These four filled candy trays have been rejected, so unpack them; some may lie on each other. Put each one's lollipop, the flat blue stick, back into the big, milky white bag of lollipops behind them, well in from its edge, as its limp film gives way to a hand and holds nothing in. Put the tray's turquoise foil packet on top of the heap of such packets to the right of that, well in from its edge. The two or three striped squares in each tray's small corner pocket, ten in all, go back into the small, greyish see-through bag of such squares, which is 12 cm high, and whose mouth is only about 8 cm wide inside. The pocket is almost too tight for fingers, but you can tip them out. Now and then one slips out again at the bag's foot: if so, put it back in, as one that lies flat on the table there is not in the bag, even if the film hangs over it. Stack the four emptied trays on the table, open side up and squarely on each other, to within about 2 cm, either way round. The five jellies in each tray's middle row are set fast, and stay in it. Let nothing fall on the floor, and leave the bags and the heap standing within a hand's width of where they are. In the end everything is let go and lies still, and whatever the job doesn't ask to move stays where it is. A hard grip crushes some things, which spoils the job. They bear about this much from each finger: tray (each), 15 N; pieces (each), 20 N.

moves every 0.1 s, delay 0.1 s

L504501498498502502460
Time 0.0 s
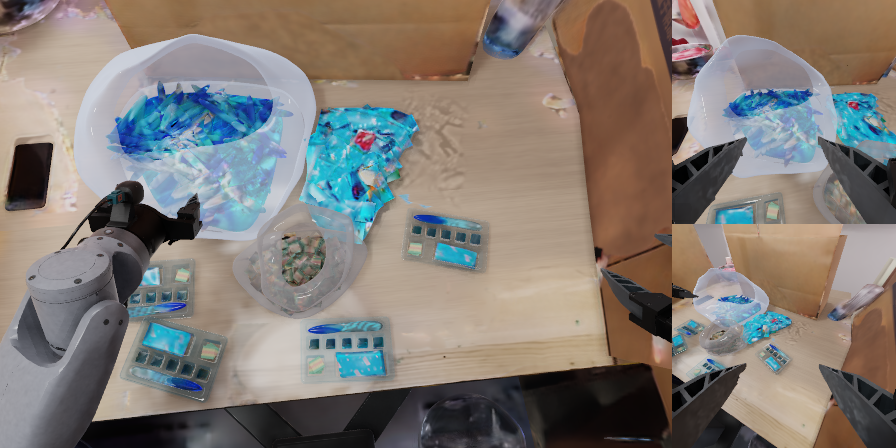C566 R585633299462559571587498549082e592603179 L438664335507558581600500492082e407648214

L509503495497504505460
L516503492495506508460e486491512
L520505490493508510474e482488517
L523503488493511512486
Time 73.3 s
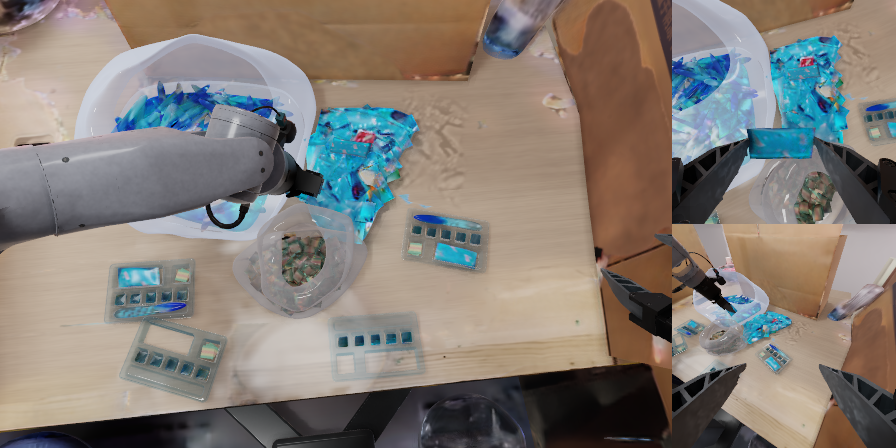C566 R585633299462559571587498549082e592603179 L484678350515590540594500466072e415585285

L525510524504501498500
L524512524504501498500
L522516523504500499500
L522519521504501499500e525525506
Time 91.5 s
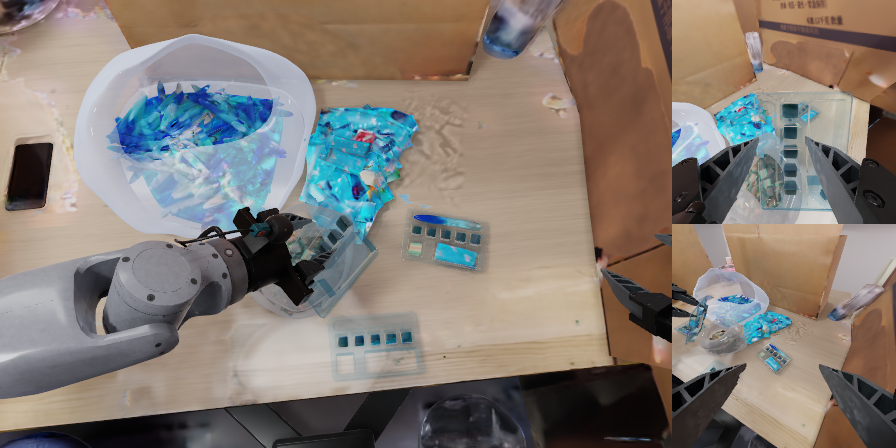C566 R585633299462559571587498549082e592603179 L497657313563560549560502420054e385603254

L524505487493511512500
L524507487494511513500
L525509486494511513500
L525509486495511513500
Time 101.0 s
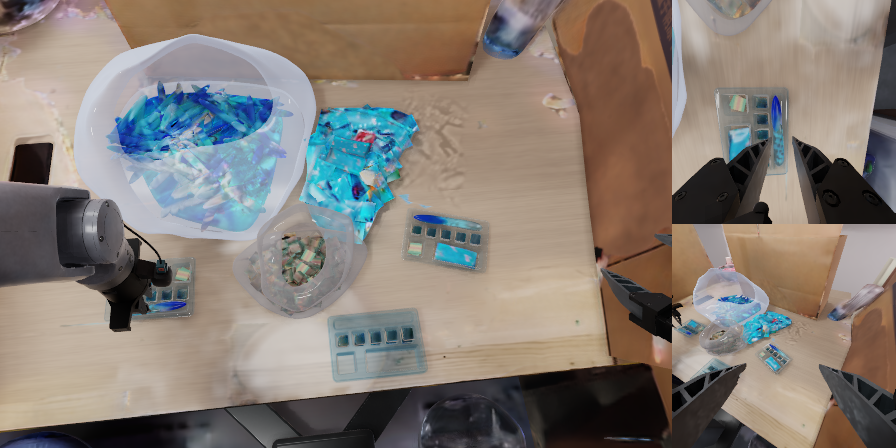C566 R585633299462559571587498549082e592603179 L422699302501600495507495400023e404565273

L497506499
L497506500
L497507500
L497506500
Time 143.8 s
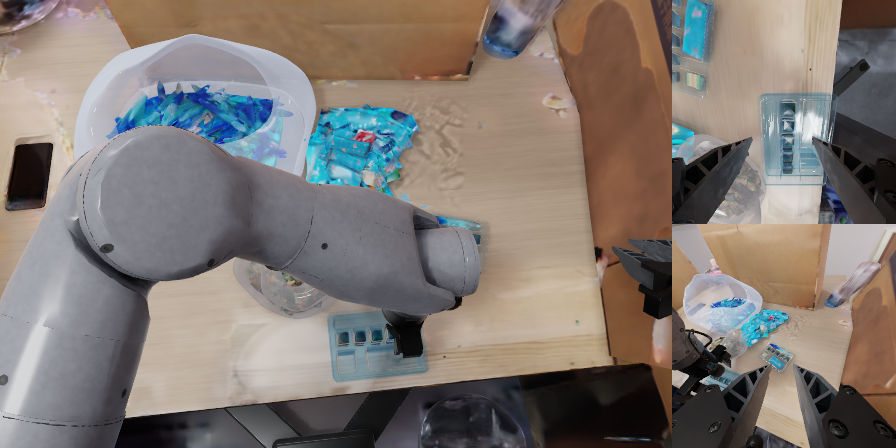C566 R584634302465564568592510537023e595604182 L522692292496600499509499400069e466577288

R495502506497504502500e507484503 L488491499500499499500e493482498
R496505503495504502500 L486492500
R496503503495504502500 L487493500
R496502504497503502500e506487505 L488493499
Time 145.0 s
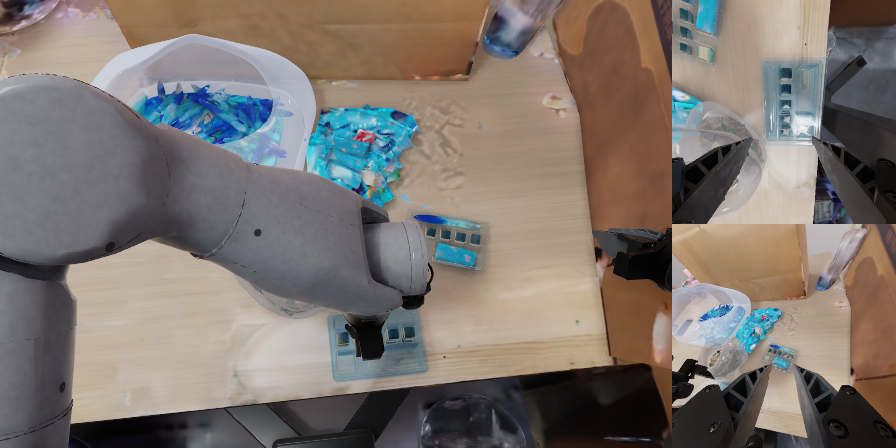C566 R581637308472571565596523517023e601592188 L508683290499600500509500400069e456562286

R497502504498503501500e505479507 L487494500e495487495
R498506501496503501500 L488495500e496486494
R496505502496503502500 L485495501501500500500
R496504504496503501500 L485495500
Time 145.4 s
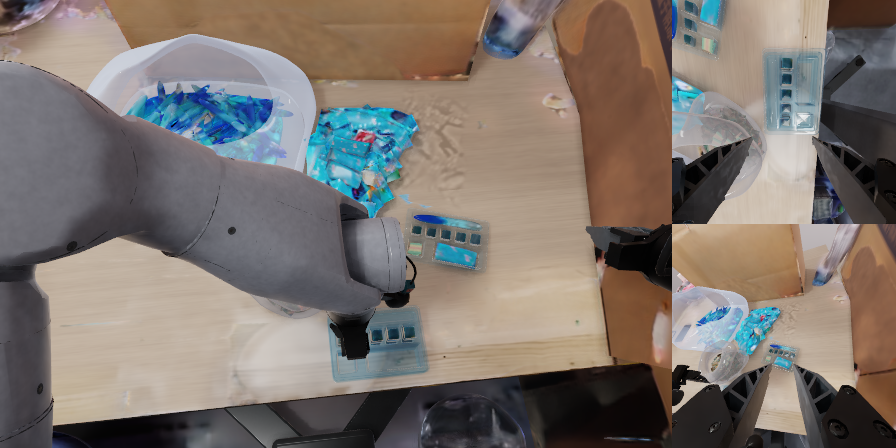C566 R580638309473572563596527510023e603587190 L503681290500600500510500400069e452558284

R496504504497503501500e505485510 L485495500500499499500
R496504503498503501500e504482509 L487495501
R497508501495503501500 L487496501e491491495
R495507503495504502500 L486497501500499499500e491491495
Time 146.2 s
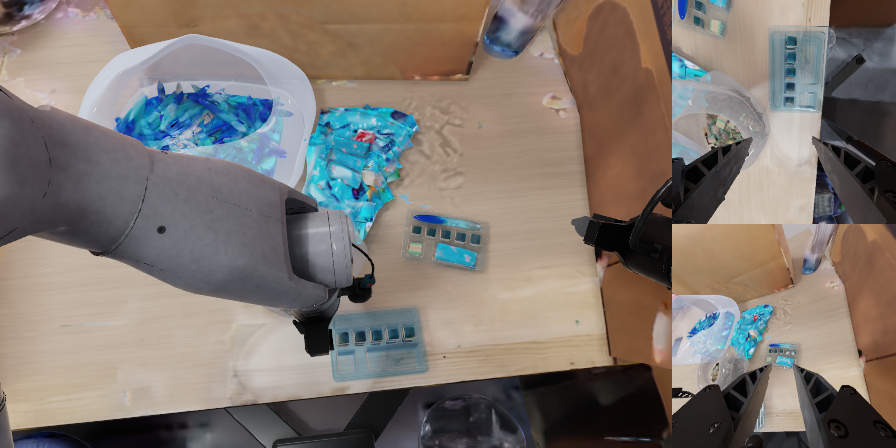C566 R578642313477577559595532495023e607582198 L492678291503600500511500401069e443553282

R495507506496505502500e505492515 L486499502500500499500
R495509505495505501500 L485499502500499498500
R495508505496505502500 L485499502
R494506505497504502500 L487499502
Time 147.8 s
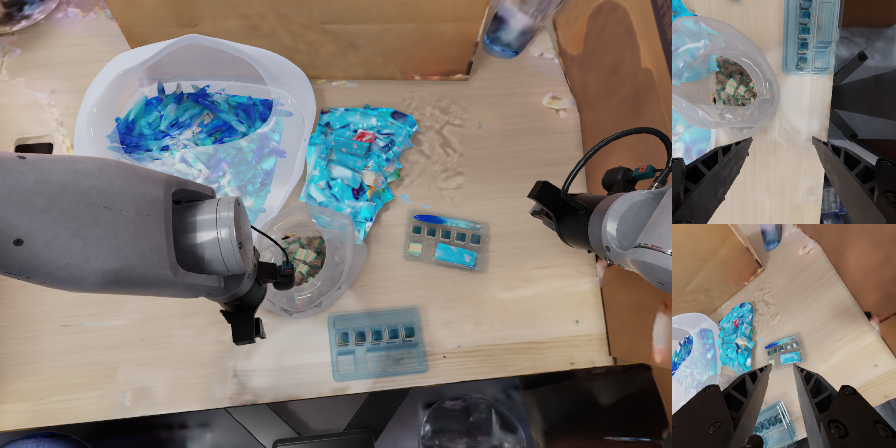C566 R571655321488588547582535455023e614584222 L470677295508600501513500401069e423550275

R492511505496505501500 L485500501500498498500
R493512505496506501500 L485500502
R492511504496505501500 L486500502
R493511504496505501500 L487500502500499499500
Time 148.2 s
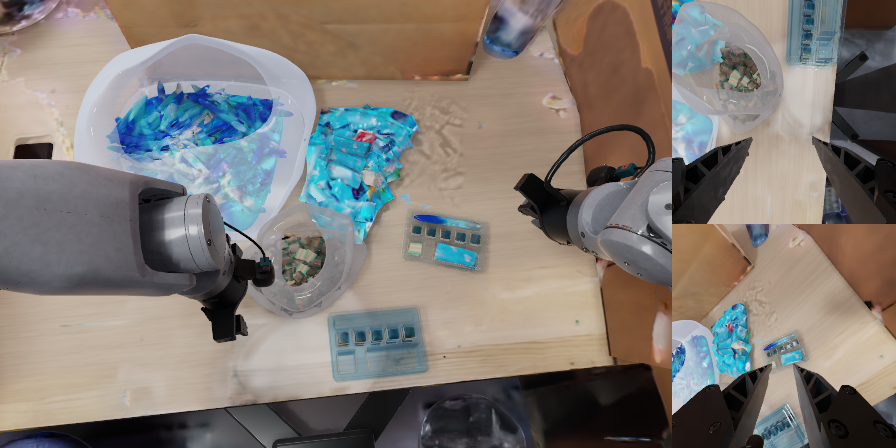C566 R568659323491590543577533446023e615586230 L465677296510599502514500401069e417550272

R493512505496506501500 L486499503
R492513505495506501500 L485499502500499499500
R491513505495506501500 L485499503
R492511504496505500500 L486500502500499499500
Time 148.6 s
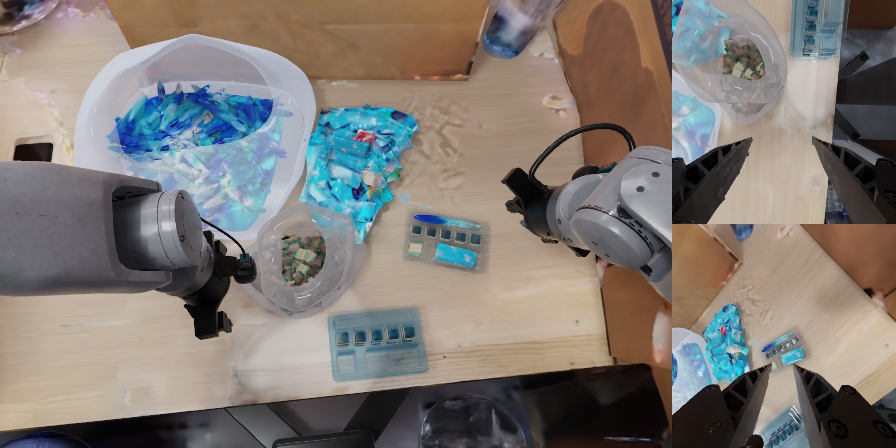C566 R566663325494592538571531437023e614589237 L459676297512599502514500401069e413550270

R492512504496505500500 L486500503
R492513504496506501500 L485500503500499499500
R492513504496506501500 L485499504
R493513504495506501500 L485499504500499498500
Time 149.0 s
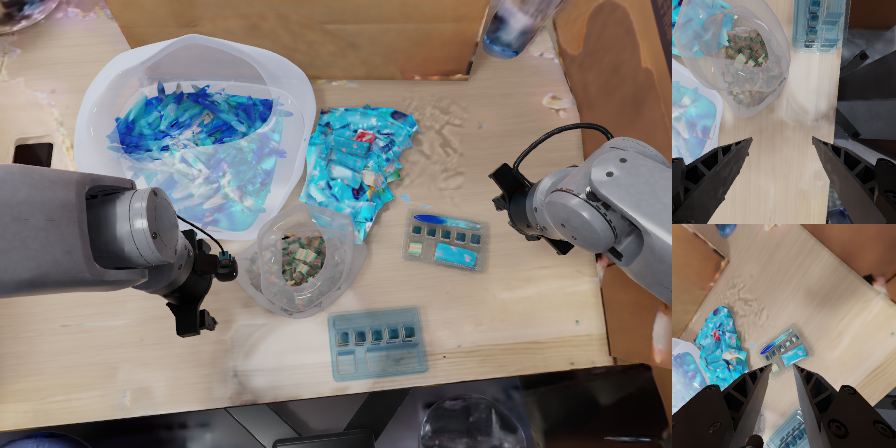C566 R564668327497594534565528429023e613591245 L454676297513599502514500401069e410550267

R493512504496505501500 L486499504e487503491
R493512505496505500500 L485500503e487504492
R493513504496506500500 L486500503500499499500
R491513504496506501500 L485499504
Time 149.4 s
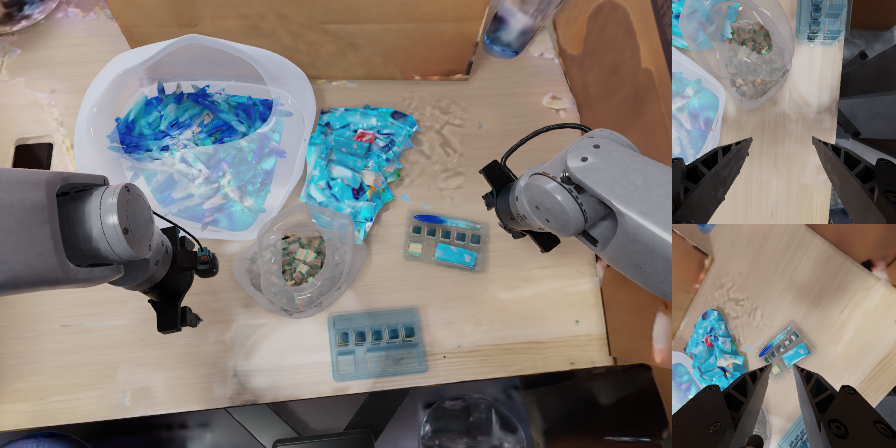C566 R562672329499596529558524422023e611594251 L448676298515599502515500401069e406550264

R492513503495506501500 L484499504501498499500
R493511504496505500500 L486499503
R493511504496505500500 L486500502
R493513504496506501500 L485500504500499499500
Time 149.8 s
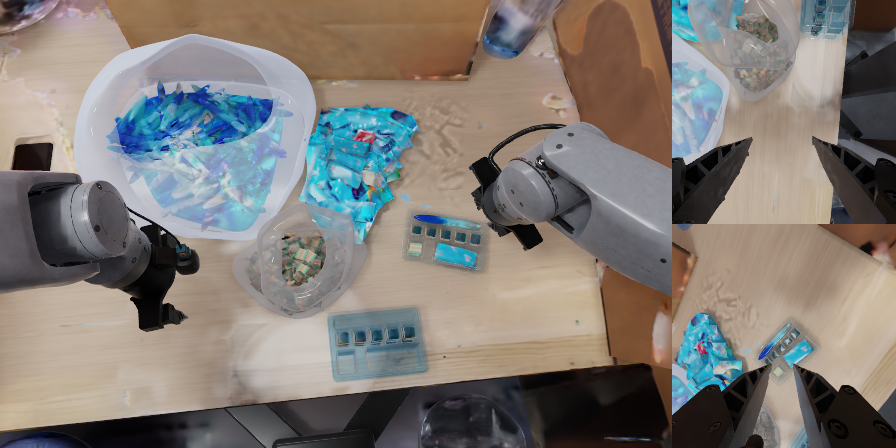C566 R559677331500597524551520416023e609597258 L443676299516599503516500401069e403550261

R493513505496507501500 L484500504
R493513504496507501500 L484499504500499499500
R493512504496505500500 L486499503
R494512503496505500500e492514509 L486500503501499499500
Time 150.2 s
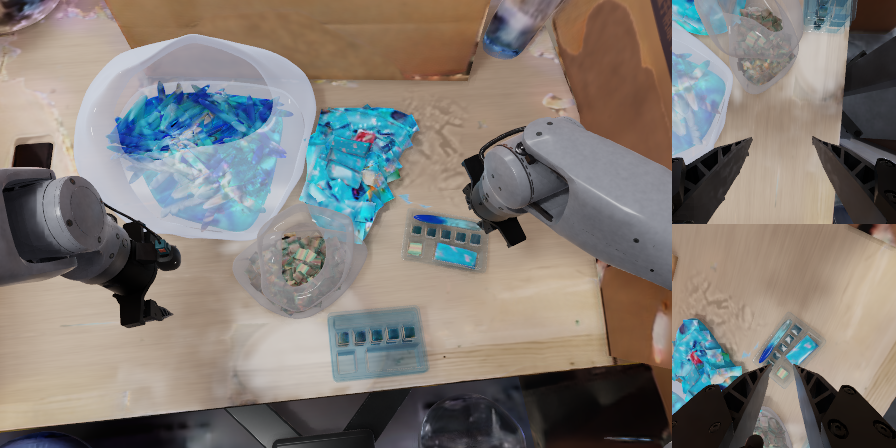C566 R557681334501598518542516411023e606600263 L437676301518598502516499401069e400550259

R494511504497507501500e492515508 L485500503
R494513503497507501500 L484499503500499499500
R494513503496507501500 L484499504e491505492
R494511504497506501500 L486500503500499499500e491505492
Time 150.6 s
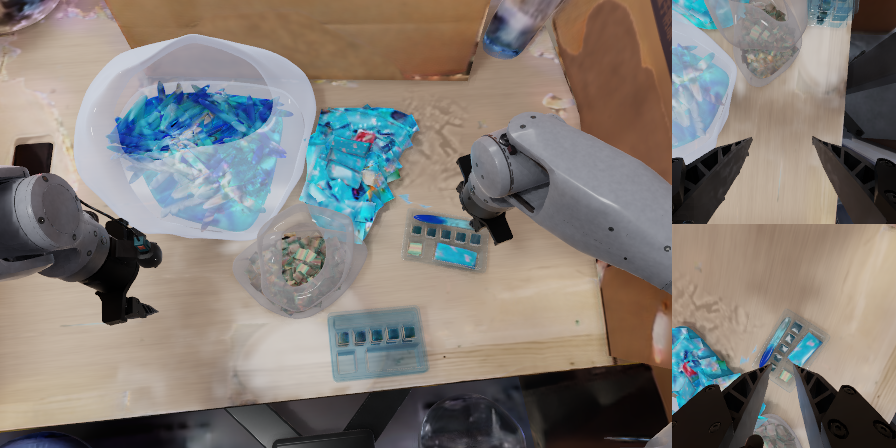C566 R555686335502599514532512406023e603604267 L431676302519598503516500401069e398551257

R495510504498506501500 L487500503
R496510504498507501500 L485500503501499499500
R496510505498507501500e491516505 L484499504
R495510505498507501500e491517504 L484499503500499499500
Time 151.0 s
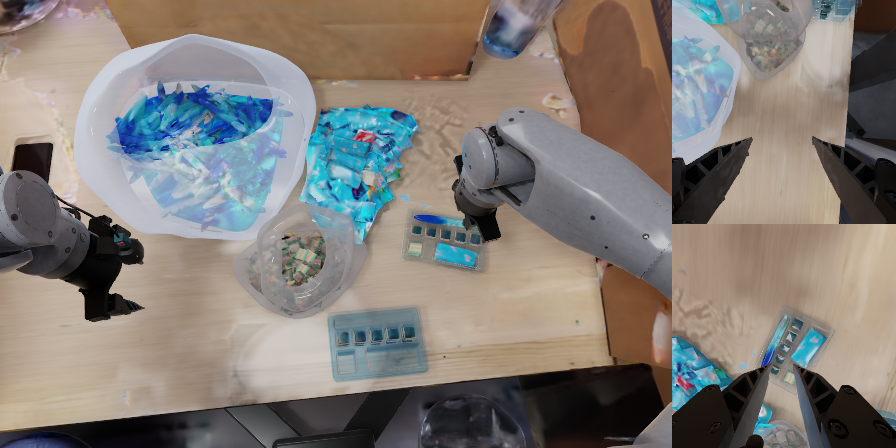C566 R554689338503599511523510403023e600607270 L426676303521598504517500401069e395552254

R495512502497507501500 L485500503
R497511503497507501500 L486500502500498499500
R497509504498507501500 L488500502
R497508504499507501500 L489500502
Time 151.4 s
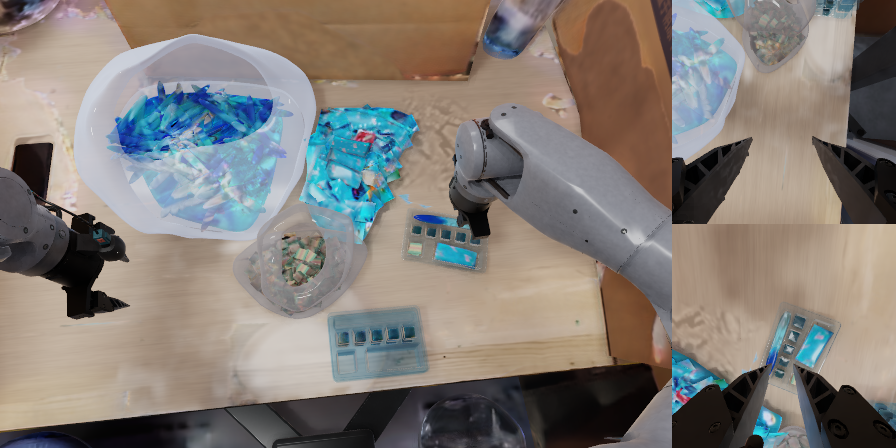C566 R553693339502600507512507401023e596612272 L421675304522597504518500402069e394553253

R497507504499506501500e493514500 L490500502
R498507504499506501500e493514500 L491500502
R497508500499505501500 L492500501500500499500
R498506501499504501500 L494500501
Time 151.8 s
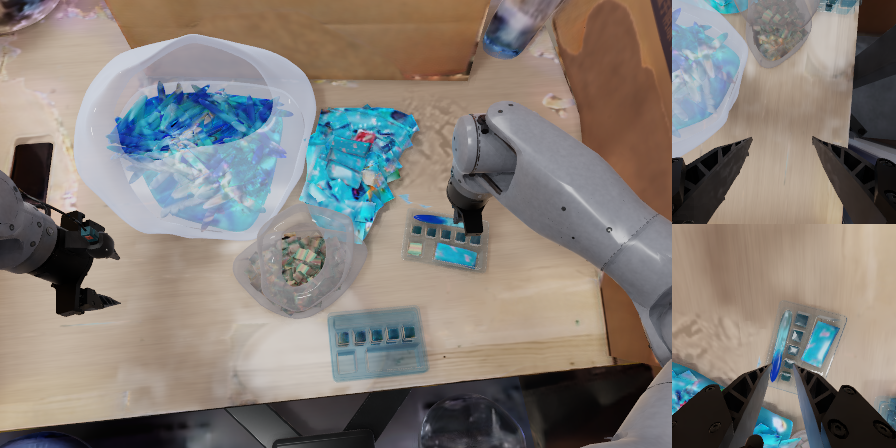C566 R553696341502600506503506400023e594616273 L418675305523597504518500402069e393553252

R499505503499505501500 L494500501
R500505503500505501500 L495500501
R499505502500504501500 L496500500
R499505502500504500500e495510499 L496500500
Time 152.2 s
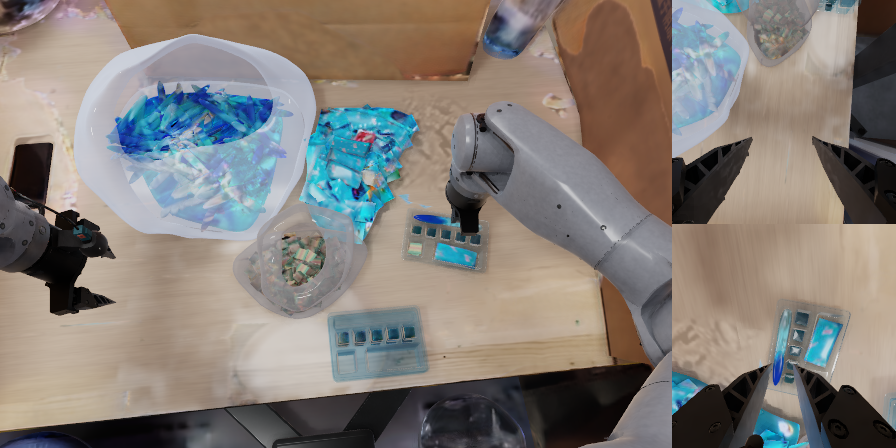C566 R553698342501600506497506400023e593618273 L416675305524597504518500402069e393554252

R499504502500504500500e495511499 L496500500
R497505499499503501500 L496500501
R499504500499503501500 L496500501
R500503501499503500500 L496501500
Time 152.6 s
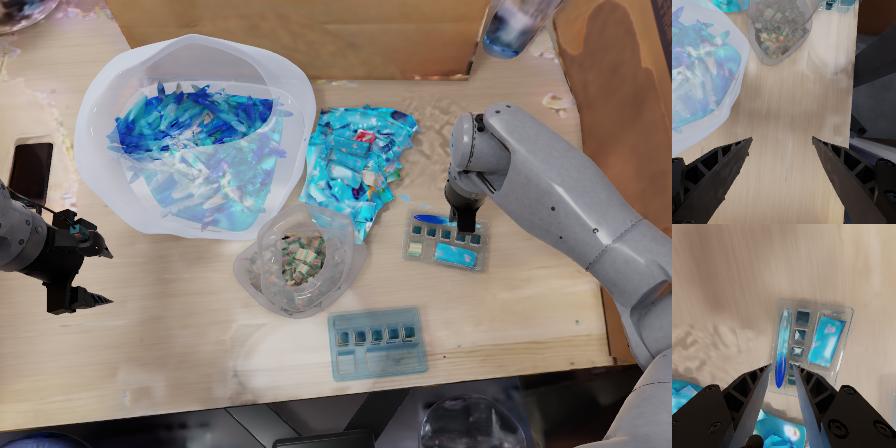C566 R553699343501600505491505401023e591620273 L415675305524597504518500402069e392554252

R500502501 L497501500
R499502501500502500500
R500502502501503500500
R500503502500503501500
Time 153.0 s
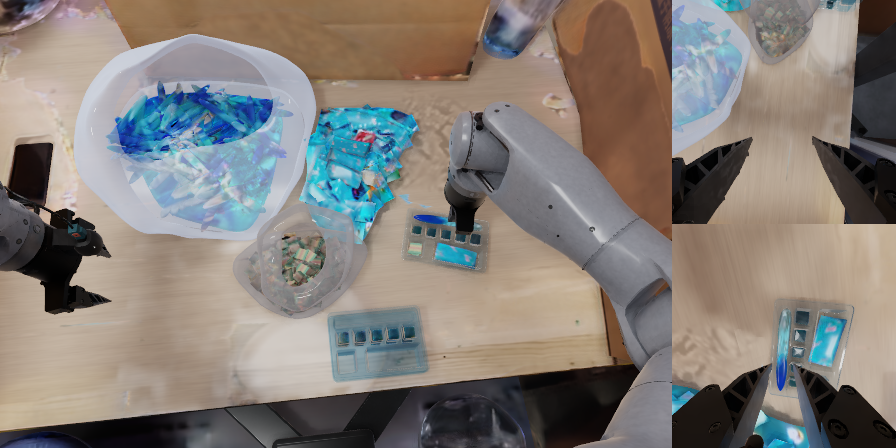C566 R553700343502600505488505401023e590621273 L415675305523597504518500402069e392554252

R500503501500503501500
R500503502500503500500e496508498
R499503501500503500500e495509498
R498505500500503501500
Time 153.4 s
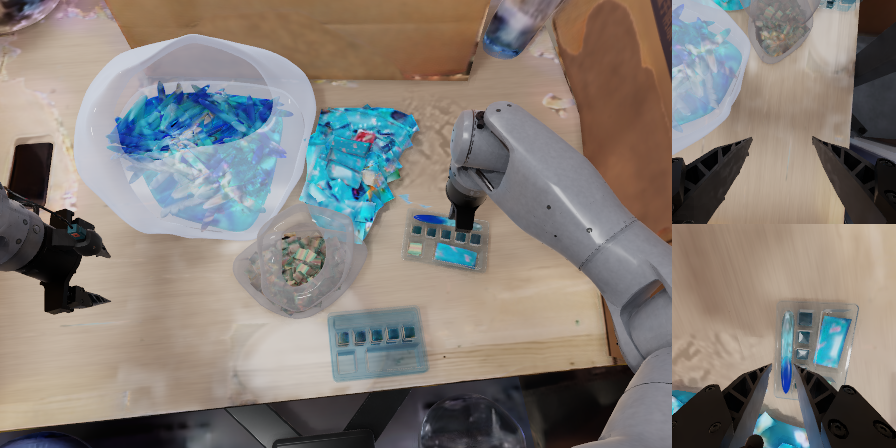C566 R554701345502600506483506402023e590622273 L414675305523597504518500402069e392554252

R499504500
hold
hold
hold
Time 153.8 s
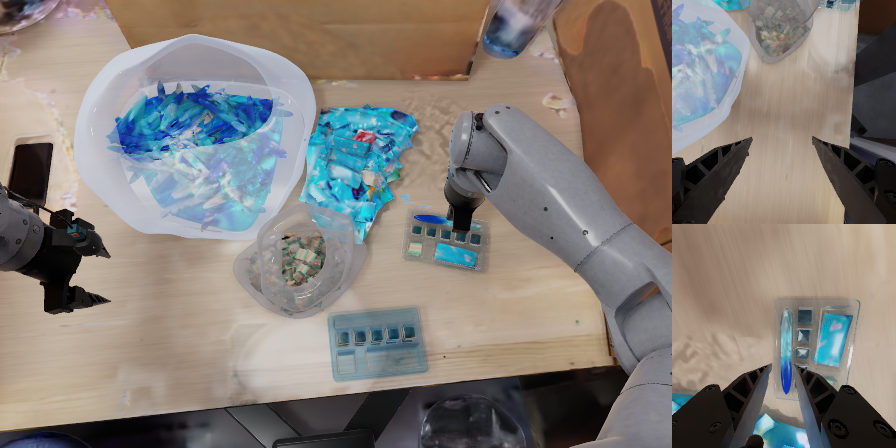C566 R554702345501600506482506402023e589624273 L414675305523597504518500402069e392554252

hold
R500501499
R501502499
R501503499
R501503499499501500500
R501503499
R501503499
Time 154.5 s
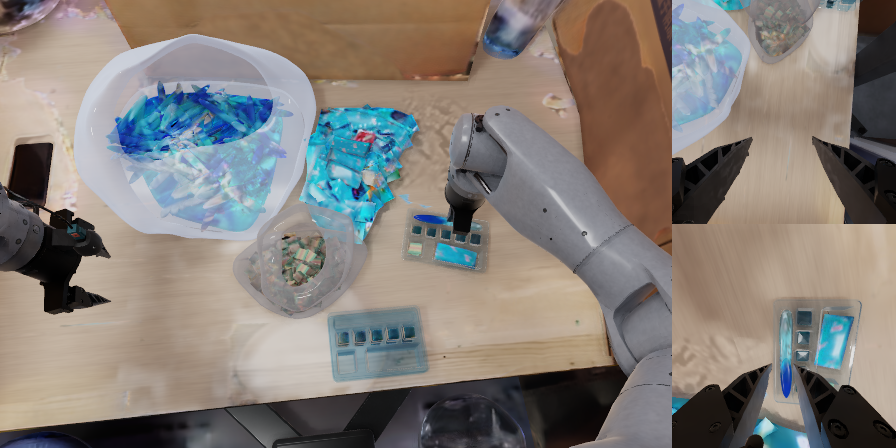C566 R554703344502600505481505402023e589624273 L414675305523597504518500402069e392554252

R500502499
R500502498
R501503498
R501503499
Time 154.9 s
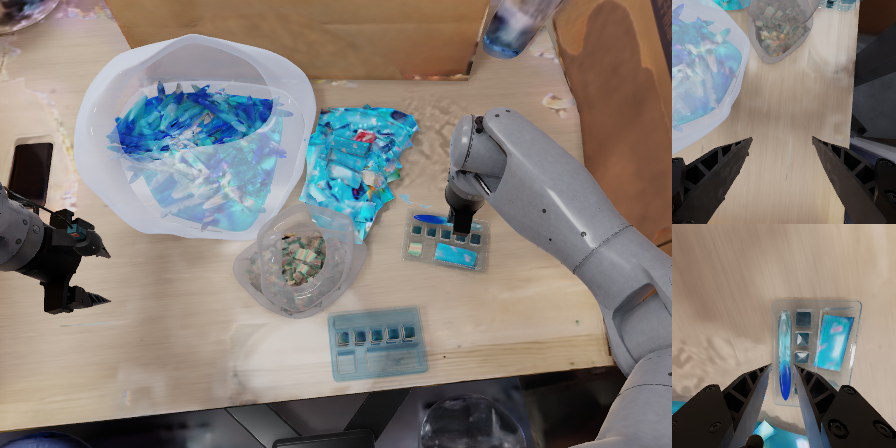C566 R554704344502600505480505402023e589624272 L414675305523597504518500402069e392554252

R501503499
R501503499
R501503498
R501502499e499505496
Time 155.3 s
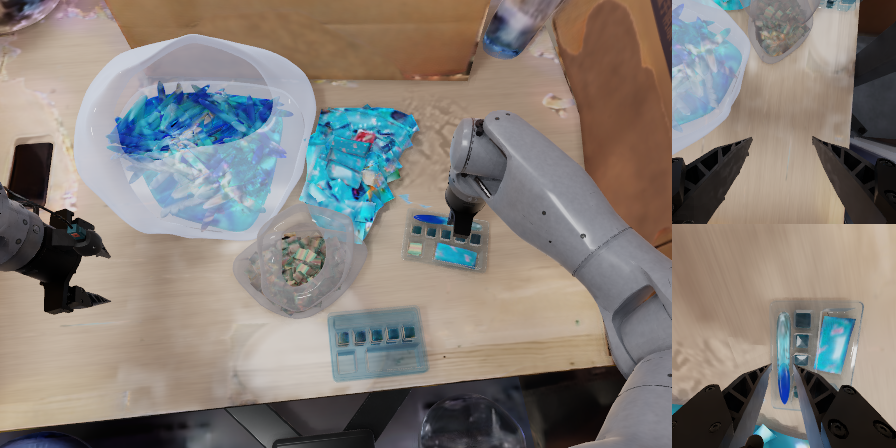C566 R555705344502600505480505402023e589625272 L414675305523597504518500402069e392554252

R501502499e499506496
R498504498500501501500
R499505498
R500504499
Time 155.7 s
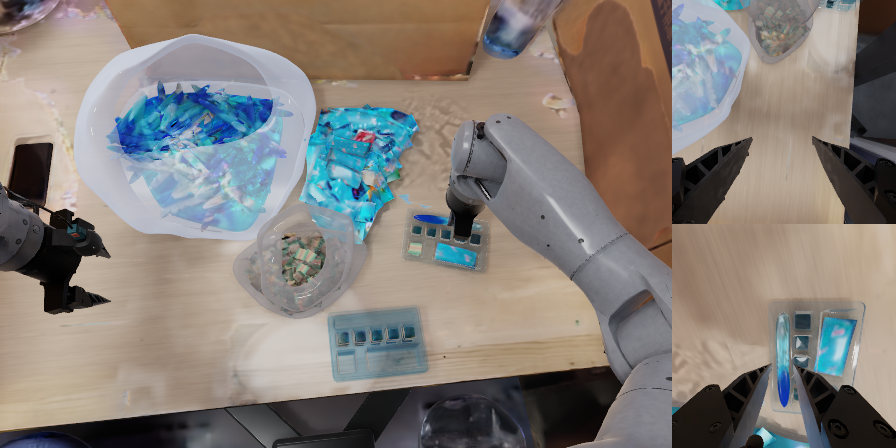C566 R555706343501600505480505402023e588626271 L414675305523597504518500402069e392554252

R500503500
R499503500
R499503500
R499503499
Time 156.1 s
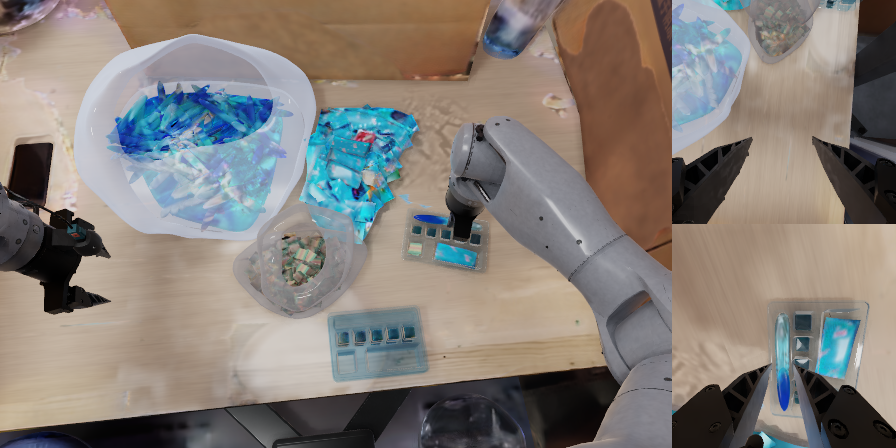C566 R555707343501600505480505402023e588627271 L414675305523597504518500402069e392554252

R500502499
R500502500
R500502500
R499503500
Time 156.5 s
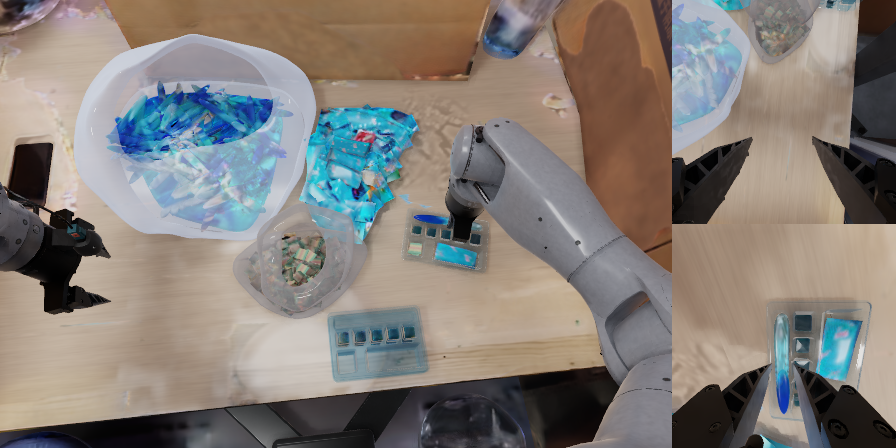C566 R555708343501600505480505402023e588627271 L414675305523597504518500402069e392554252

R499503500
R499503499
R499503499
R500500500
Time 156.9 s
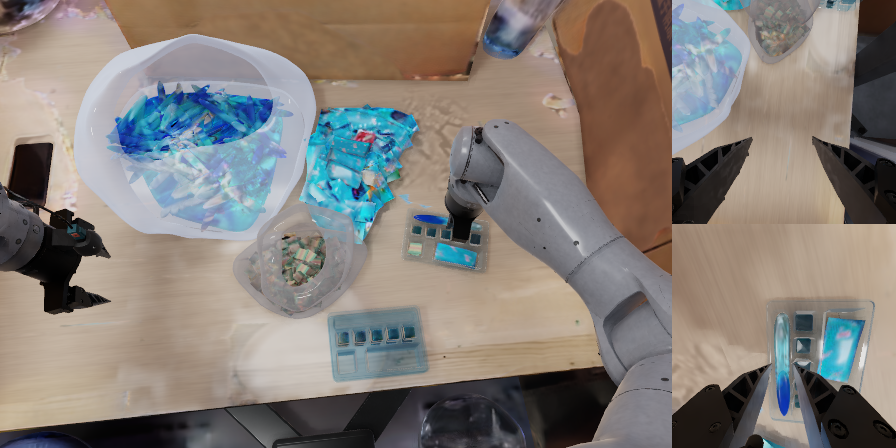C566 R555709344501600505480506402023e587628271 L414675305523597504518500402069e392554252

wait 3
R500501500500500500495
R500501500500500500495
R500500500500500500492
R500500500500500500492
R500500500500500500493
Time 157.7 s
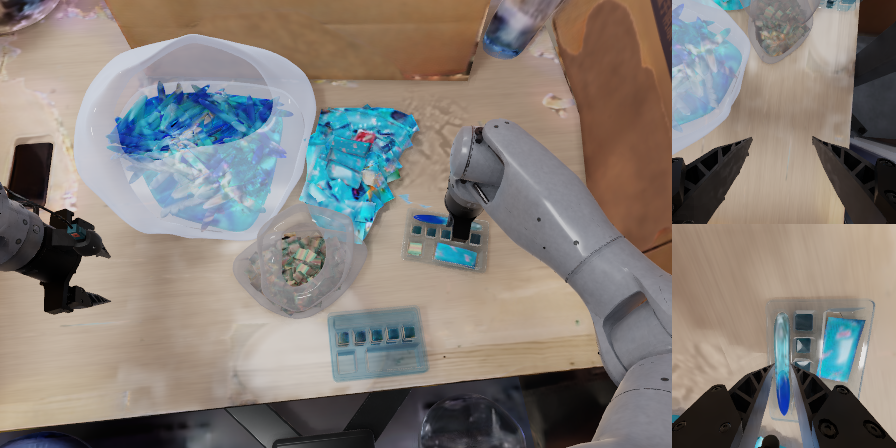C566 R555709344501600505479505402016e587628271 L414675305523597504518500402069e392554252

R500500500500500500494
R500500500500500500495
R500500500500500500495
R500500500500500500506
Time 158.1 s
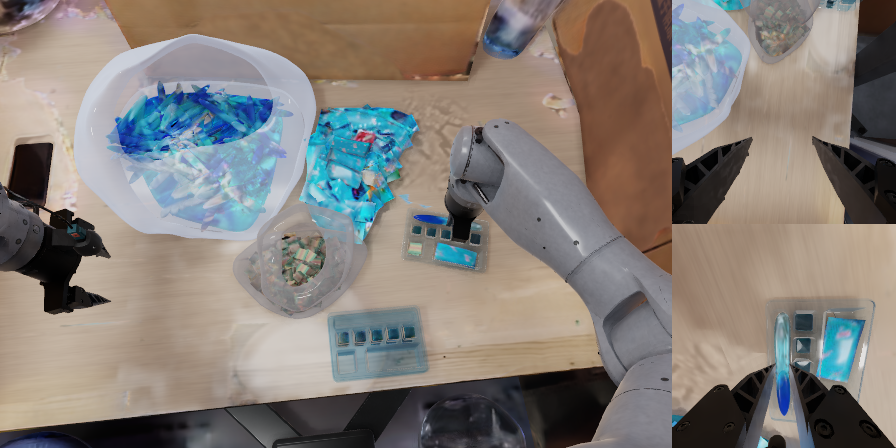C566 R555709344501600505479505402014e587628271 L414675305523597504518500402069e392554252

hold
hold
hold
R500494500
R500487500
